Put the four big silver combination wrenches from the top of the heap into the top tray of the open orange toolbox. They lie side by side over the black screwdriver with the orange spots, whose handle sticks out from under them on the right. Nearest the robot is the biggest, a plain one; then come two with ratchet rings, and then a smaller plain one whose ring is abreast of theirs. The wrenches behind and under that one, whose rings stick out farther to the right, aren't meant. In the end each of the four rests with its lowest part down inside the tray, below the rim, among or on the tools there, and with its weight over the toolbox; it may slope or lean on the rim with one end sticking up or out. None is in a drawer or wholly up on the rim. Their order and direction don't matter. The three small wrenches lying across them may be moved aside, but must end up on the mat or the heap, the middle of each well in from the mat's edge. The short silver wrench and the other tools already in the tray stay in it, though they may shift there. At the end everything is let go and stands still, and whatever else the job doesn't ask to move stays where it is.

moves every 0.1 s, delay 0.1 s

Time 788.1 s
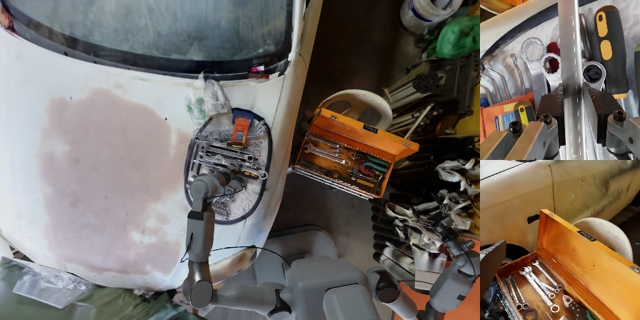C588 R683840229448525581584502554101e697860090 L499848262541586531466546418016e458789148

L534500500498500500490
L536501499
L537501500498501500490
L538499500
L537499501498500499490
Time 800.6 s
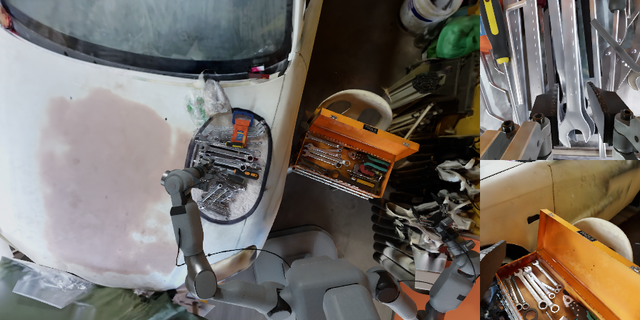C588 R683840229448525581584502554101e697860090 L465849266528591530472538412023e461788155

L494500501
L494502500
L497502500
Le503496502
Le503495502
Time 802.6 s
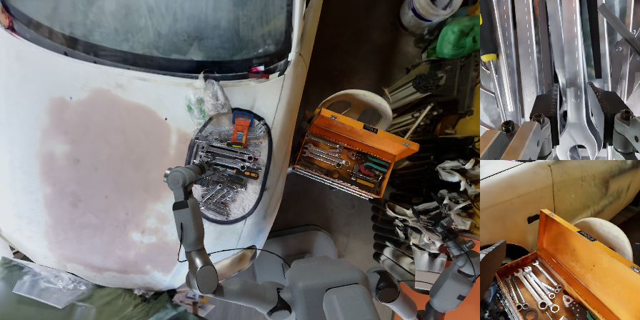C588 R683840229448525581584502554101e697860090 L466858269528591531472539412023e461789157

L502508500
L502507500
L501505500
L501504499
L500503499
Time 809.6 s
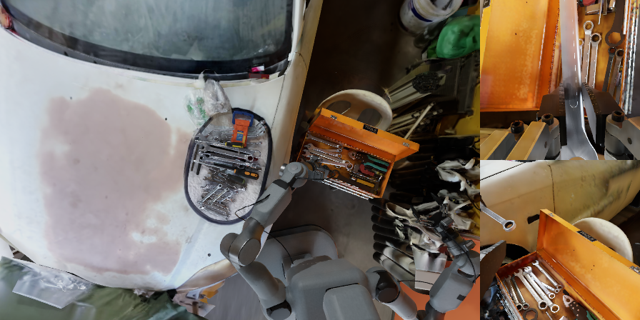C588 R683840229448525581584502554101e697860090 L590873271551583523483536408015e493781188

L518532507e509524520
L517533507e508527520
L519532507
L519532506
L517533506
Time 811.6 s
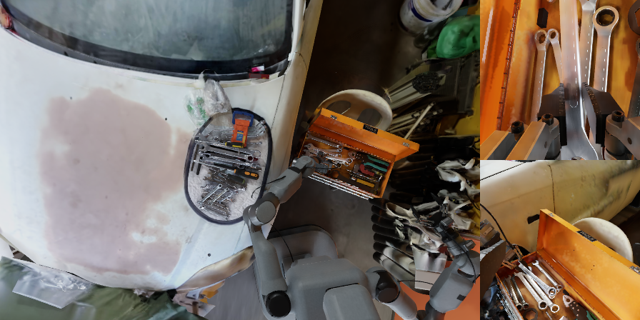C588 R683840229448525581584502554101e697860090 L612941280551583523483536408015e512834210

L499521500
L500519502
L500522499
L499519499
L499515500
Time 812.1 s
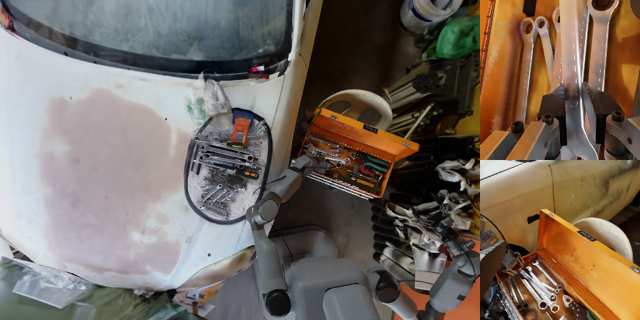C588 R683840229448525581584502554101e697860090 L613951280551583523483536408015e516841210

L499512500
L500510499
L500509499
L500508499
L500506499
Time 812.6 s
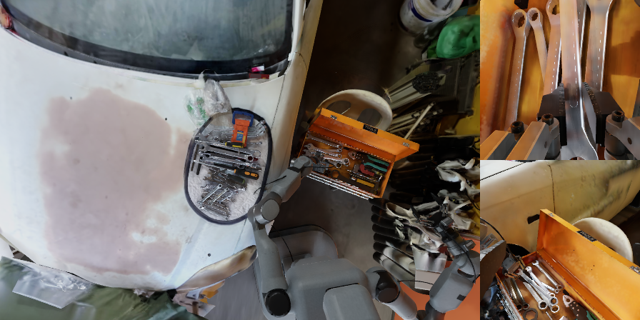C588 R683840229448525581584502554101e697860090 L612955281551583523483536408015e517844209

L500506499
L500507499
L500507499
L500505499
L500503499
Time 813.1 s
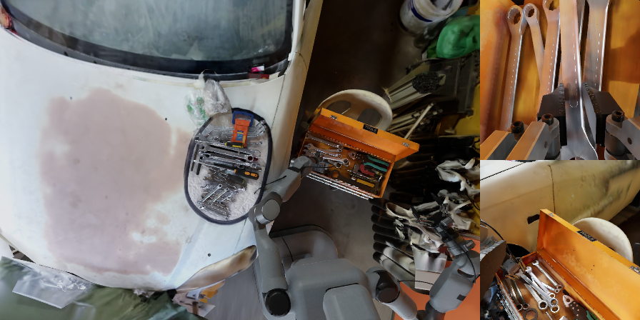C588 R683840229448525581584502554101e697860090 L612957281551583523483536408015e518845209

L500502499
L500502499
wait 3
L500501499500500500514
L500500499500500500514
L500500499499500500512
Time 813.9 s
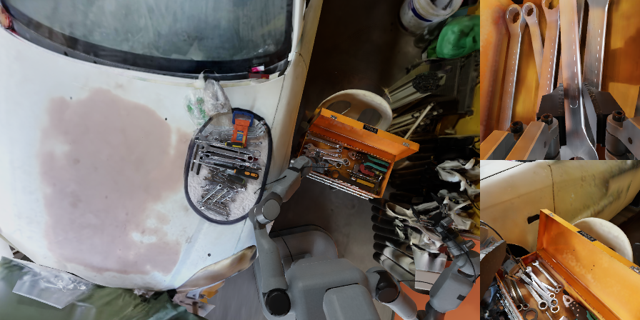C588 R683840229448525581584502554101e697860090 L613958281551583523483536408020e519846209

hold
hold
hold
hold
L494490497
L487480494
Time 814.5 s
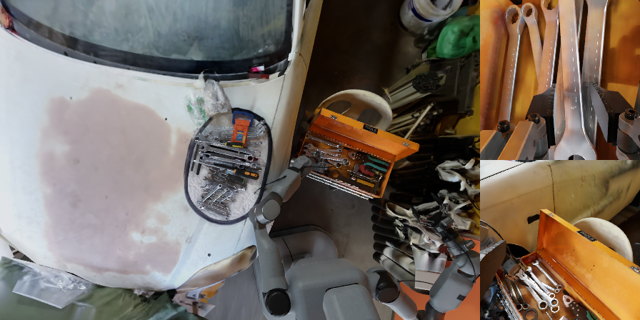C588 R683840229448525581584502554101e697860090 L612957280551583522483535408027e517844209

L487458495
L493443495
L497435490
L494438484
L491442477
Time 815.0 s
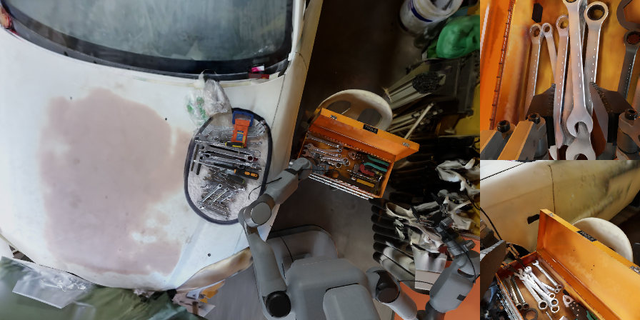C588 R683840229448525581584502554101e697860090 L607935277551583523484535408027e506830208

L490443473e464471484
L490450473e466478483
L492456475
L496475485
L499491495
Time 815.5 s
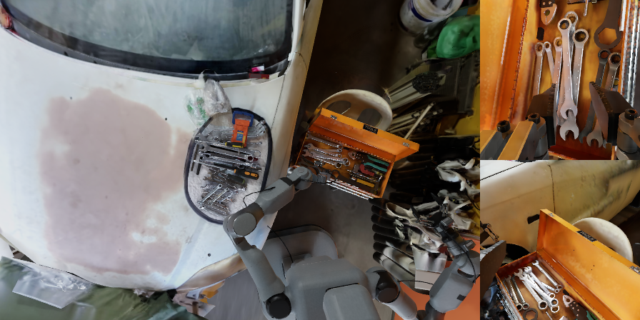C588 R683840229448525581584502554101e697860090 L602911266551583523484535408027e492817201

L499501498
hold
hold
hold
hold
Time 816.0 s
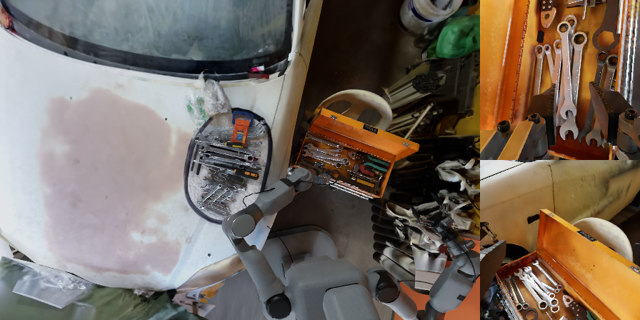C588 R683840229448525581584502554101e697860090 L602910265551583522483535408027e491816201

hold
hold
hold
hold
hold
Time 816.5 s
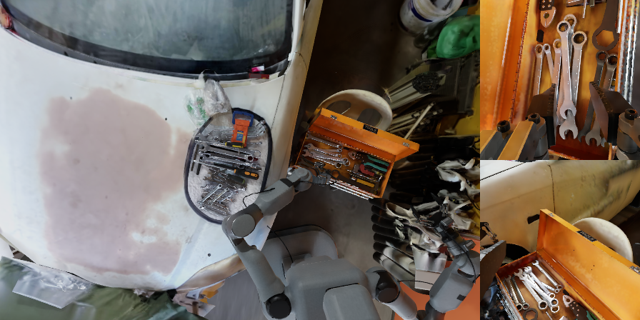C588 R683840229448525581584502554101e697860090 L602910265551583522483535408027e491816201

hold
hold
hold
hold
hold
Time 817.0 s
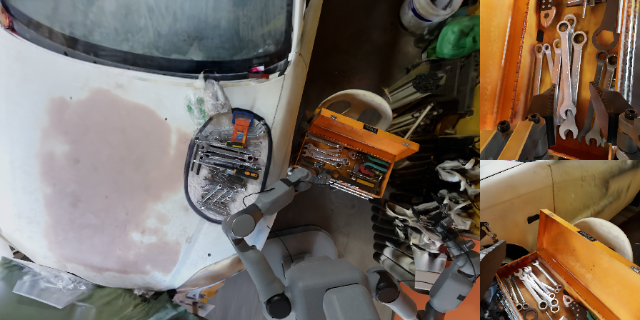C588 R683840229448525581584502554101e697860090 L602910265551583522483535408027e491816201

done
